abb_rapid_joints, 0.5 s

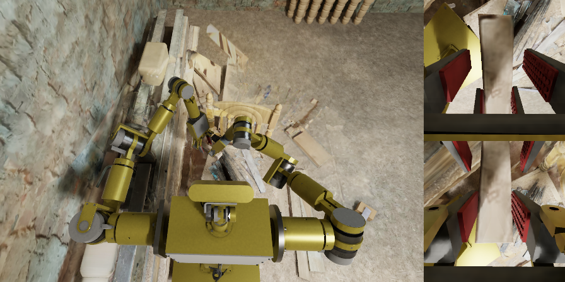R joints -36 113 -148 94 39 -113 -147, 413 26 417, 16 31 -94, 79 -60 -6, 34. L joints -8 97 137 38 -77 -120 81, 444 67 405, -16 -20 -97, 78 -62 0, 57. Camera -151 12 1445, 52 2 -86, 3 -100 -1
T_ROB_R: MoveAbsJ [-35.5,113.2,-147.7,94.4,38.6,-113.1,-146.5], vmax, fine, tool0;
T_ROB_R: g_MoveTo 34.5;
T_ROB_L: MoveAbsJ [-8.2,96.7,136.7,37.7,-76.6,-120.4,80.7], vmax, fine, tool0;
T_ROB_L: g_MoveTo 57.0;

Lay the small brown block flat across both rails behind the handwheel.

T_ROB_R: g_MoveTo 15.1;
T_ROB_L: MoveAbsJ [-8.0,96.7,136.8,37.8,-76.6,-120.3,81.1], vmax, fine, tool0;
T_ROB_L: g_MoveTo 14.8;
